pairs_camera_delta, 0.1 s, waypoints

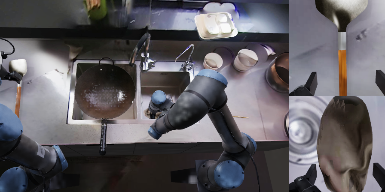R 52 114 1449, -8 36 93, -11 92 -37, 87. L -702 -67 1131, -8 35 93, 99 -9 12, 88. Camera 1396, 8 -36 -93

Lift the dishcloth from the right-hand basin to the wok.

R: position x=+2 y=+0 z=+0 rotation rx=+0.2 ry=-0.4 rz=-0.7 grip=+1 | L: position x=+0 y=+0 z=+0 rotation rx=-0.1 ry=+0.1 rz=-0.2
